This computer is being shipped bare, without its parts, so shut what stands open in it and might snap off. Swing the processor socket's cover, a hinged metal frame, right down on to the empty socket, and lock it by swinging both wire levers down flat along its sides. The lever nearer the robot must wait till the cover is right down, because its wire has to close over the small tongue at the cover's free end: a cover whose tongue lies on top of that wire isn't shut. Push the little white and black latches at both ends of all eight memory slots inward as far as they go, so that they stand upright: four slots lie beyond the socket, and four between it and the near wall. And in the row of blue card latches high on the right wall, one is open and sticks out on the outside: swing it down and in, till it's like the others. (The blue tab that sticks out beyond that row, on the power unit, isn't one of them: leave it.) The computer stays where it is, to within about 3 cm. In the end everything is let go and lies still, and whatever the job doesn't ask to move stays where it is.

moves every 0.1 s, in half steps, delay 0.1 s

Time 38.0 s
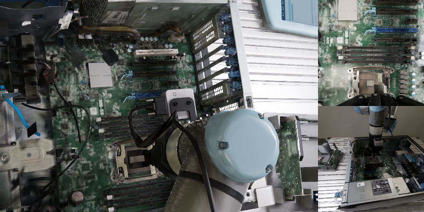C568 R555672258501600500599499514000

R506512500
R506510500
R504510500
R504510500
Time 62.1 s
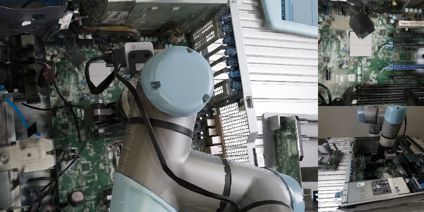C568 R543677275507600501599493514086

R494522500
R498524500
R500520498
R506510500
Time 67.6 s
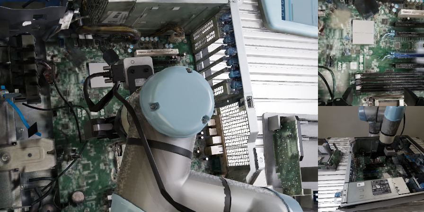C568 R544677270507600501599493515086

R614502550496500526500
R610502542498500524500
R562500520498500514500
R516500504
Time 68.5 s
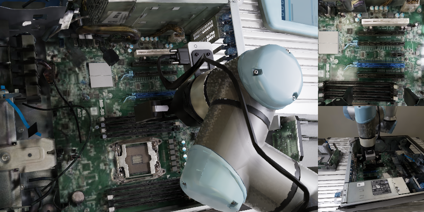C568 R562677277493600499599507515086

R504530500
R502524498
R498518498
R494510498
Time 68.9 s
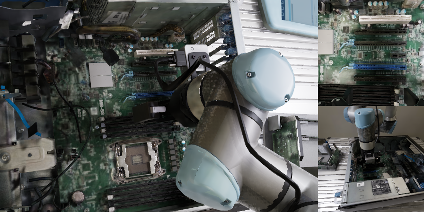C568 R562681277493600499599507515086

R488504498
R488500498
R490498496
R492496498
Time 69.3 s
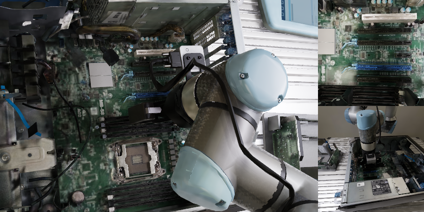C568 R560682277493600498599507515086

R490496496
R490498498
R492498498
R498500500
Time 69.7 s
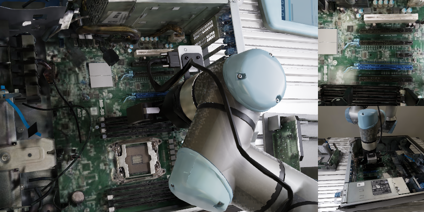C568 R560681277494600499599506514086

hold
R500500500
R502502500
hold
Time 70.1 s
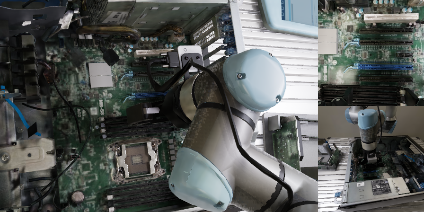C568 R560681277493600498599507515086

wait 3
R504500500
R510498500
R514498502
R510498502
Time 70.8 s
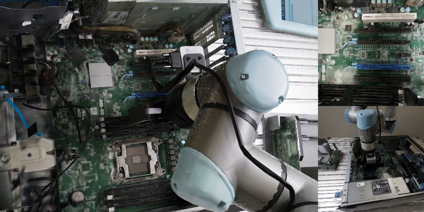C568 R561681277493600498599507515086

R504498502
hold
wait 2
R496482500
R492464500
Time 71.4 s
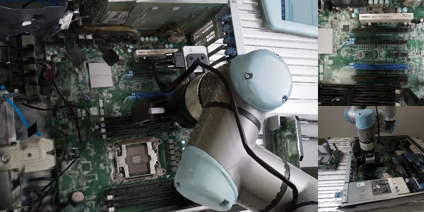C568 R562681277493600498599507515086

R492466500
R496484500
hold
hold
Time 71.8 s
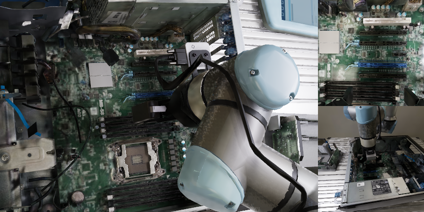C568 R561677277493600498599507515086

hold
R478498460496500496500
R436496370488500486500
R409500286480498474500
R423506298482498474500
R464506390490498486500
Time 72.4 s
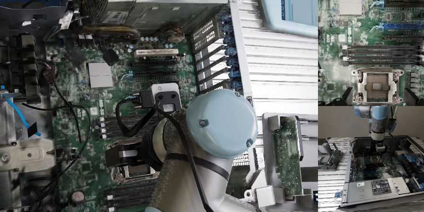C568 R550677253503600491599498515086

R492504470
hold
hold
hold
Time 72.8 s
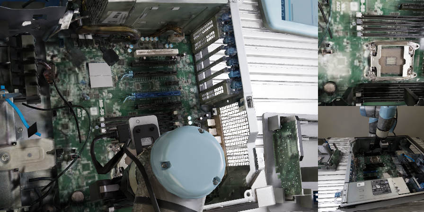C568 R547677244507599488599495516086

hold
R498512500
R496524500
R494526498
R496518496
R500514496
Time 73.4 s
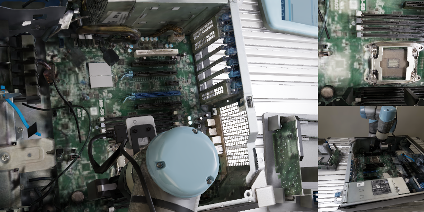C568 R547680244507599488599495515086

R506510498
R510506500
R510500500
R508498500
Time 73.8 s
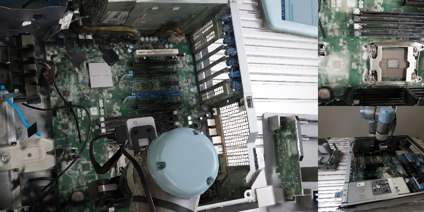C568 R548682244507599488599495516086

R510498500
R510496500
R510496502
R508496502
